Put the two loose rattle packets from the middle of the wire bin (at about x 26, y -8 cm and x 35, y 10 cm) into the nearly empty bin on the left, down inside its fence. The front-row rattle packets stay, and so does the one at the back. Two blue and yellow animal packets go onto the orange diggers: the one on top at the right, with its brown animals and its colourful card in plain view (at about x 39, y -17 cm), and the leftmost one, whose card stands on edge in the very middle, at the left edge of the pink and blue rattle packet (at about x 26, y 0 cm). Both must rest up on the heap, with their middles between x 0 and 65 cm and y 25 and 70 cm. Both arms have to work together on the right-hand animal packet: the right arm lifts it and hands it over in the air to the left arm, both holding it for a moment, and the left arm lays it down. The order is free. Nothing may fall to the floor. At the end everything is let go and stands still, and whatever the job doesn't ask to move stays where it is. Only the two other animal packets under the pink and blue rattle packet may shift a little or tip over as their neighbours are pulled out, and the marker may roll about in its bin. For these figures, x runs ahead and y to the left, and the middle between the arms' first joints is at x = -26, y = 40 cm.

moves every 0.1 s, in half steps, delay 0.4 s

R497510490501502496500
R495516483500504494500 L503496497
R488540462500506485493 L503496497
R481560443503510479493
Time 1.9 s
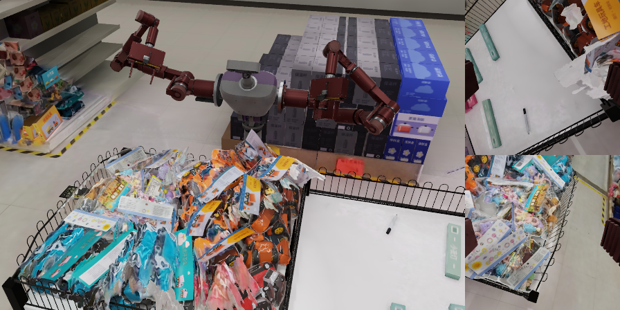C535 R389703695480565427408463492092e344715779 L595715619486581443438537569092e665712630

R478576431504512474490
R478582423503512472492
R475584422503514472491
R475584420505514472492
R475584420505514470490
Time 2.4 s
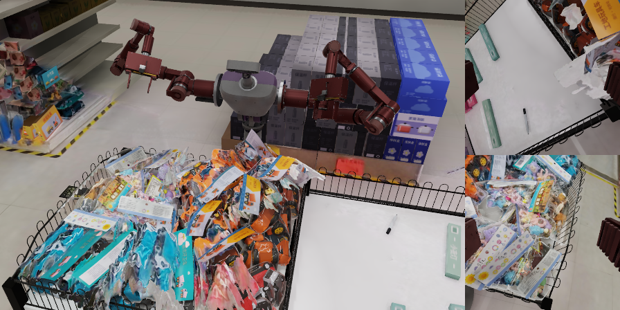C535 R387711687484568428404473497087e343719779 L595715619486581443438537569092e665712630

R475584422503514470492
R475584422503514472491
R475586420505514472492
R475586420505514470490
R473586420505514470492e498464478
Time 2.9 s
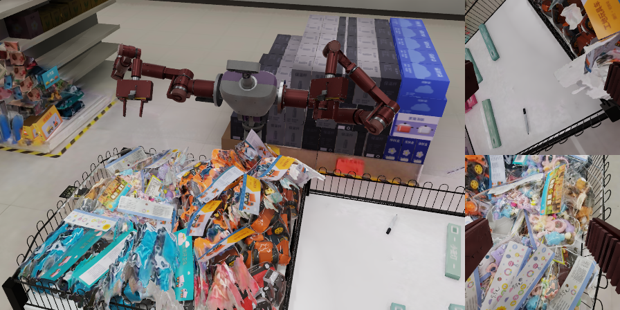C535 R381737663495574432401502510068e342727779 L595715619486581443438537569092e665712630

R476578426504512474492e499460471
R477572436505512478494
R484546455502508485500
R490528471502506491500
R494510485
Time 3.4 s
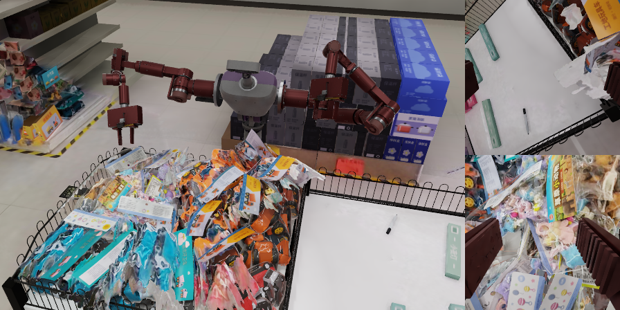C535 R374761642507576435407529523052e341723775 L595715619486581443438537569092e665712630

R497500497
R498496499
R497494497
R497494497
R496494499
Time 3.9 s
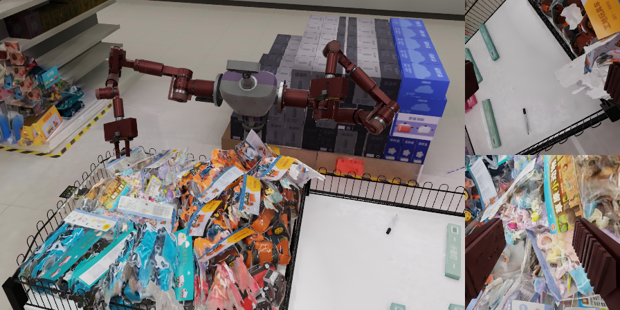C535 R372770633511576436412537529049e341718769 L595715619486581443438537569092e665712630

R498496499
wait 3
R496508499498496494500
R491516498499492490500
R481538497502486477491
R473554493502480467491
R467566492502478460492
R465574493503474456494
R471564491504480462494
R485554491505486470500
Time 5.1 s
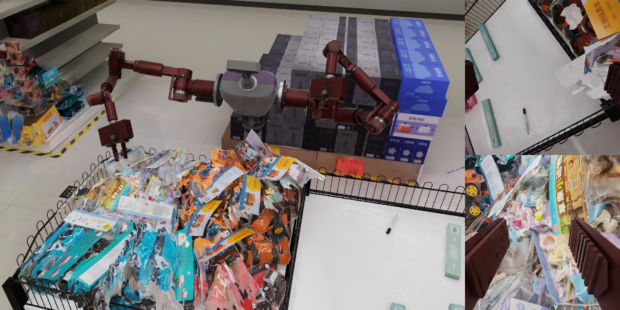C535 R370773632523574437414545522043e341721770 L595715619486581443438537569092e665712630

R502540485502492485500
R516536481
R524530479e499522480
R525526477e498524484
R522524482
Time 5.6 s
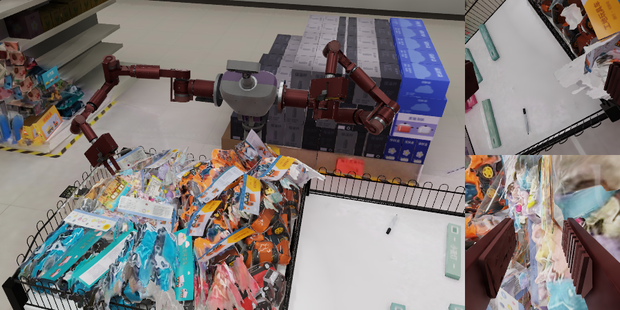C535 R362791630559561447432573507033e339724756 L595715619486581443438537569092e665712630

R519520485
R511510493500500500467
R502502499500500500467
R500500500500500500490
hold
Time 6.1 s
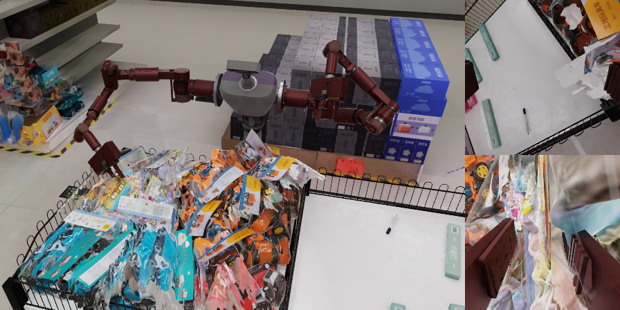C535 R367797624560560447432573507033e338728750 L595714619486581443438537569092e665712630

hold
hold
hold
hold
hold
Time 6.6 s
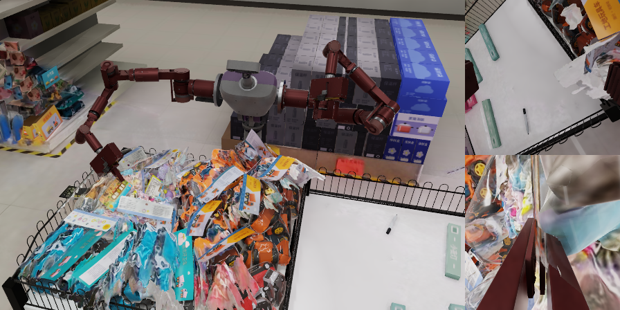C535 R369798624561560448433574507002e338728749 L595714619486581443438537569092e665712630

hold
R500486500
R500474500
R500446500498498499499
R499422498
R499410498499500496499
R500406500497498497499e501500510
R500406500497498497499e500502506
R498408501497500497499
R500406500497498497499
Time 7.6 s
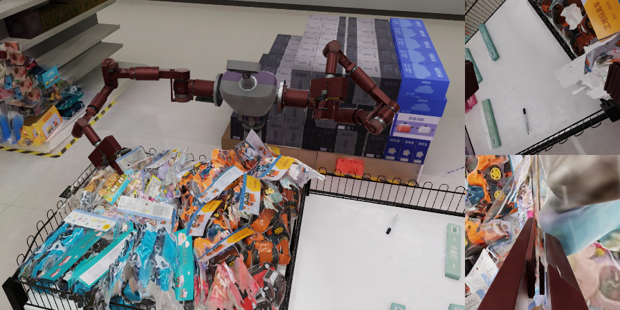C535 R369788624561560448433574506001e338726750 L595714619486581443438537569092e665712630

R500406500497498497499
R500410500
R502412499499498496499
R502438499
R500462500
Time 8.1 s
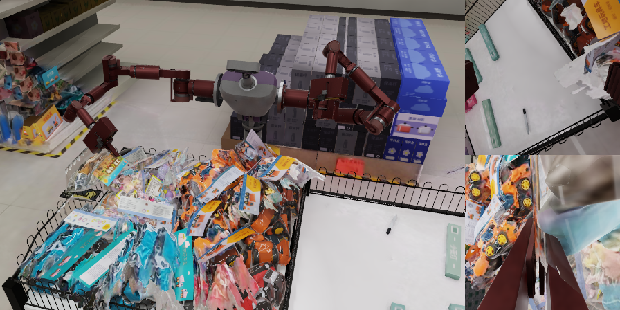C535 R368761624564556448436577504001e339724751 L595714619486581443438537569092e665712630

R500482500
R501494498
R500500500
hold
hold
